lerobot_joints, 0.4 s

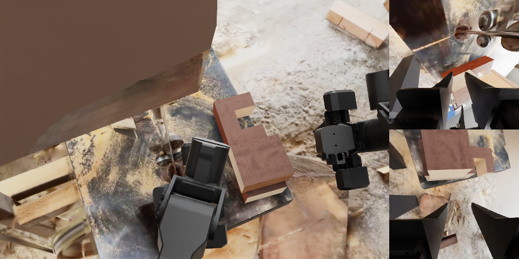R joints -17 92 68 -48 -21 -91, 350 -295 108, 38 26 -89, 91 -26 31, 45. L joints -39 107 87 -42 3 -111, 353 -45 115, 32 -32 -89, 88 -25 41, 23. Camera 189 58 816, 38 -16 -91, -39 -92 0
{"right_j1.pos": -17.0, "right_j2.pos": 92.1, "right_j3.pos": 67.6, "right_j4.pos": -47.9, "right_j5.pos": -20.7, "right_j6.pos": -91.2, "right_grip.pos": 53, "left_j1.pos": -38.6, "left_j2.pos": 107.4, "left_j3.pos": 86.5, "left_j4.pos": -41.9, "left_j5.pos": 2.7, "left_j6.pos": -110.8, "left_grip.pos": 27}

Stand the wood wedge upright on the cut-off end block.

{"right_j1.pos": -27.7, "right_j2.pos": 91.6, "right_j3.pos": 74.8, "right_j4.pos": -55.7, "right_j5.pos": -20.8, "right_j6.pos": -91.4, "right_grip.pos": 100, "left_j1.pos": -21.0, "left_j2.pos": 98.2, "left_j3.pos": 69.5, "left_j4.pos": -22.8, "left_j5.pos": 8.8, "left_j6.pos": -74.4, "left_grip.pos": 60}
